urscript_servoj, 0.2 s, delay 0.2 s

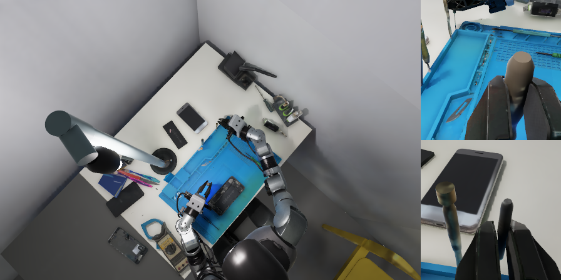R joints -36 -24 -29 32 0 11 44, 398 -281 69, 92 22 -33, 23 -97 -3, 4. L joints -29 14 -16 -21 -7 39 -54, 257 -61 131, 21 -95 -22, -98 -22 2, 10. Camera 245 -55 1079, 13 -14 -98, -72 -69 0
servoj([-0.6275, -0.4136, -0.5122, 0.5591, 0.0074, 0.1982, 0.7716]) # right
rq_move(241) # right
servoj([-0.5022, 0.2514, -0.2848, -0.3663, -0.1231, 0.6760, -0.9365]) # left
rq_move(225) # left

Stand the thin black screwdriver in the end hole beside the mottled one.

servoj([-0.6317, -0.4139, -0.5144, 0.5840, 0.0091, 0.1847, 0.7748]) # right
rq_move(255) # right
rq_move(255) # left
